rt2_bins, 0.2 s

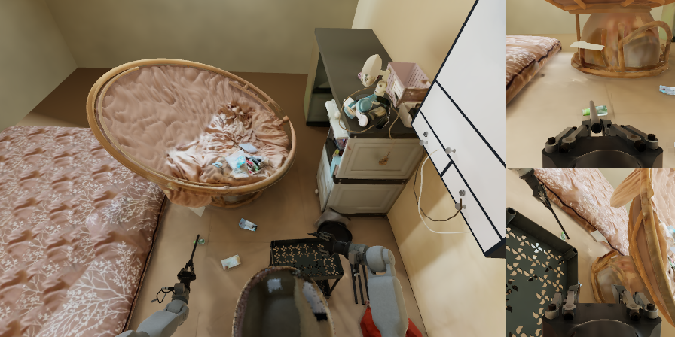R 549 -181 404, 46 77 -43, 67 2 74, 47. L 548 401 107, 93 6 -35, 6 -100 0, 13. Camera -51 34 1489, 68 4 -73, 6 -100 0

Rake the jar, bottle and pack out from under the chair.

0 128 128 128 128 128 128 129 107 127 128 128 128 128 255
